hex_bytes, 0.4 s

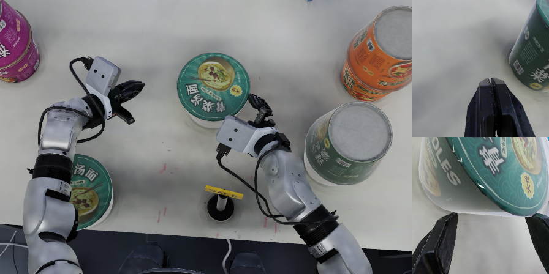R 71 915 301, -33 55 77, 42 -65 64, 62. L -131 922 359, 67 48 57, 73 -28 -62, 0. Camera 993, 0 96 27, 100 0 0

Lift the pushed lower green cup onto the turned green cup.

8DF8058F28C28CB7373C27FD8628797CD8267ACFFF
